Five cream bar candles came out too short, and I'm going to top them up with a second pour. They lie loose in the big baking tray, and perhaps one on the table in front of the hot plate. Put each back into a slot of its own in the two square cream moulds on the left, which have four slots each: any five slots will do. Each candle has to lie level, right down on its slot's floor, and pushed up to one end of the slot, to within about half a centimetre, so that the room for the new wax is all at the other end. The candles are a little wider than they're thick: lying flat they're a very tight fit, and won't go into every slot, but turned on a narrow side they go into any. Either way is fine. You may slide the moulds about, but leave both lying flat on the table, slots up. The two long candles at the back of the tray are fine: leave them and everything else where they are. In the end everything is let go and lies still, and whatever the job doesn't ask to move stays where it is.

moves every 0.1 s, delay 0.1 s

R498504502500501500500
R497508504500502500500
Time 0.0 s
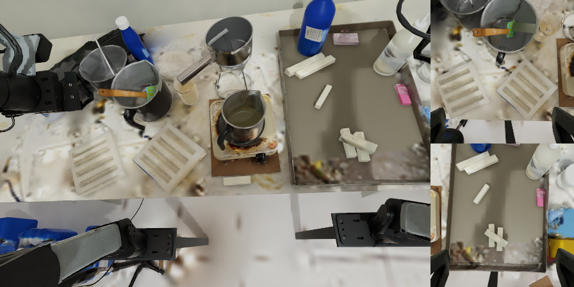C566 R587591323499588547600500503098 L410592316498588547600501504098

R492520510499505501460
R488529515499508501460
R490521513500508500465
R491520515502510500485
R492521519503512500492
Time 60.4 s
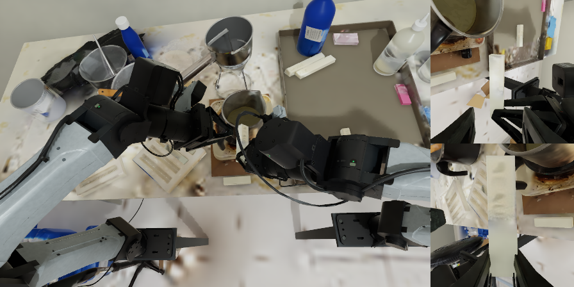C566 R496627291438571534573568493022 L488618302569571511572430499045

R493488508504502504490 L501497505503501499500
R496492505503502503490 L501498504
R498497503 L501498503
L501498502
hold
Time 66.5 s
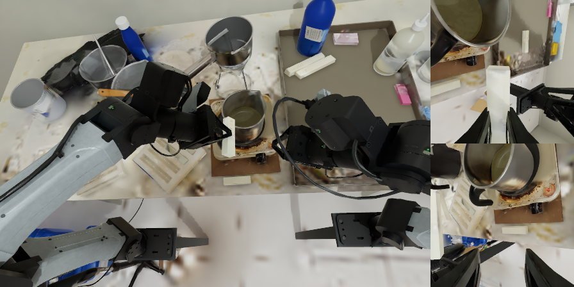C566 R521625296450578539583556494042 L488622304566574515575434501017

R536526501498494488500 L474508501498491507490
R542529504498495487500 L469512502498488509490
R534524500499495489500 L473511501498489508490
R533525498498494490500 L470517499496488509490
R535525500498494490500 L468524498494487510490
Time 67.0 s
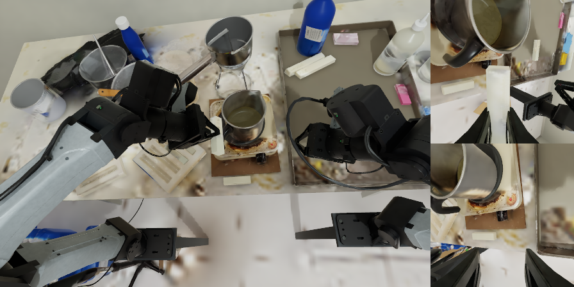C566 R534632299460584537589545496042 L481624306559578520579439508017

R541528503498495488500 L463528498493485512490
R532524500498494490500 L469523497494487510490
R531523498498493490500 L469522497494487510490
R533524499498493490500 L467522498494486510490
R539528502498494489500 L463526498494485512490
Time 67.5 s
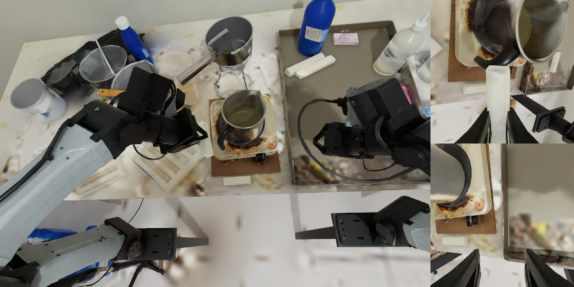C566 R548639303471588537594533496042 L472630307547585523583448521017

R530524499498494491500 L468523496494487510490
R529524499498493491500 L468523495494487510490
R531525501498493491500 L467523496494486511490
R537528503498494490500 L463526496493485512490
R528523502498494492500 L468523495494487511490
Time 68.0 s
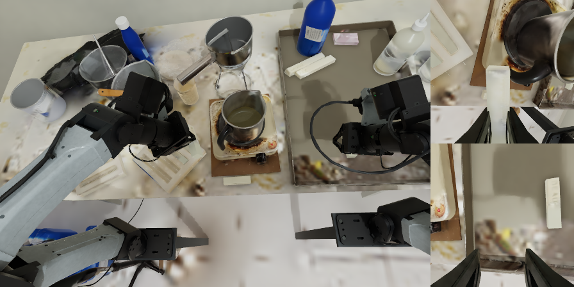C566 R561646305481592535598521497042 L464636308537590524584457533017

R525524503499493492500 L466526494493486511490
R526527505500493491500 L464529494492485512490
R531532505500495490500 L460532494491483513490
R527537504500495490500 L456535495490482515490
R521538504501495490500 L453536495490480517490
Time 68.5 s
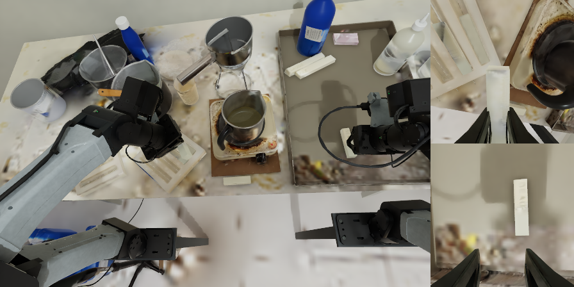C566 R574657307491594532600509500042 L452643309522595524582469549017

R514531504502495492500 L459530494492483515490
R509524503502497494500 L460532493492483515490
R506517504503499496500 L462532494493483514490
R504515502502500497500 L464532495493484514490
R503513498 L470531494494485513490
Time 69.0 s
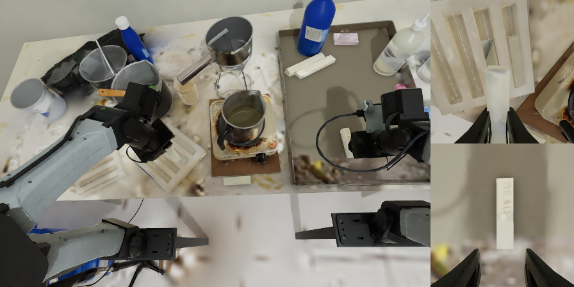C566 R577665309497595532600502504042 L440654310504598517575486565017

R502509497 L476527494496487511490
R501507496 L479524493496489510490
R501507494 L481522492496490509490
R501507492 L482519492497491508490
R500507492 L484515491497492507490
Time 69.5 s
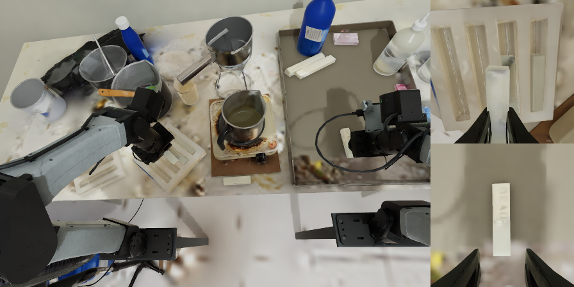C566 R577666310498594534600501504042 L437661311495599514570493571017

R500506493 L485514490497493506490
R500504496 L486515490497493506490
R500502498 L487517488496493506490
L487518487495493507490
L488514488496494506490
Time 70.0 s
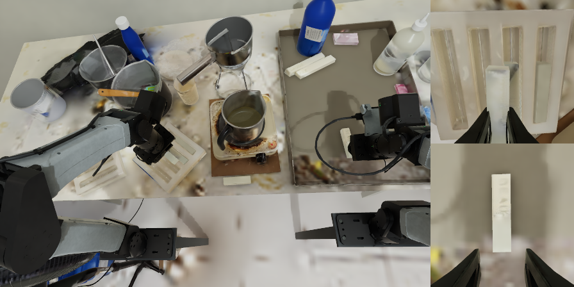C566 R577668308498595532600501504042 L436664311492599514567495574017

L488511488496495506490
L488508488497496505490
L488508487496497505490
L489508486496497505490
L489508486496497505490
